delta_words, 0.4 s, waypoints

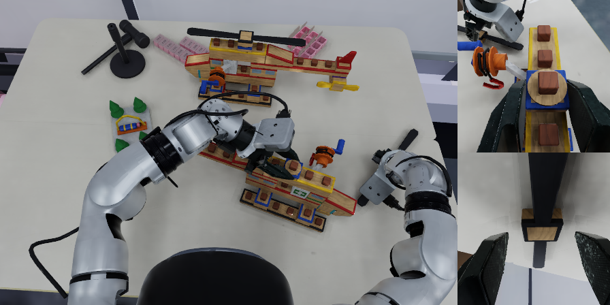R 374 673 275, 34 87 36, -74 1 68, 55. L 114 529 211, 80 51 -31, -36 0 -93, 31. Camera 700, 0 91 42, 100 0 0

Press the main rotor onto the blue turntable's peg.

R right 5 down 10 away 2 tipaway 0 open 1 L right 1 up 2 near 1 cw 1 tipright 1 close 31
